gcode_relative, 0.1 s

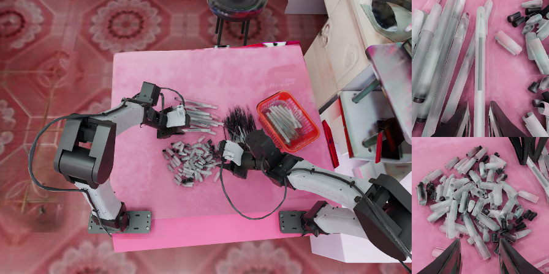R 194 -19 66, 16 75 -64, 97 -23 -2, 36. L 323 122 16, 1 -64 -77, -100 -2 1, 21. Camera 0 40 862, 33 -1 -94, 0 -100 1

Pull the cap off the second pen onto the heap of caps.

T1 G91 G1 X-1.3 Y3.0 Z-1.8 A0.0 B0.2 C0.5 S36.4
T2 G91 G1 X0.0 Y0.0 Z0.0 A0.0 B0.0 C0.0 S21.3
